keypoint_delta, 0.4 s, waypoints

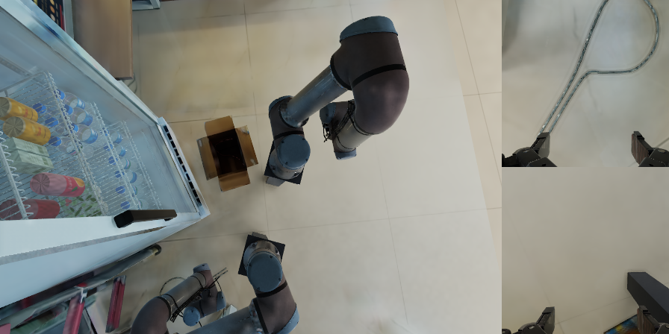R 380 1228 391, -16 99 5, -28 0 -96, 87. L -286 1558 -437, -7 99 12, -88 -12 46, 88. Camera 1778, 0 99 16, 100 0 0

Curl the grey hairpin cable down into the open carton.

R500500500502500504499500495 L596649545553514511481489430
